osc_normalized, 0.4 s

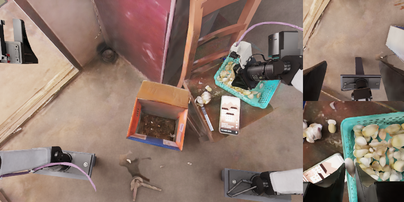R 357 -258 87, 25 50 -83, 82 -56 -9, 16. L 280 407 308, 46 0 -89, 1 -100 1, 87. Camera 67 -1 735, 27 7 -96, 10 -99 -4

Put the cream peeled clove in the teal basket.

[0.018, -0.296, -0.083, -0.124, 0.075, -0.407, 0.79, 0.000, 0.000, 0.000, 0.000, 0.000, 0.000, -1.00]
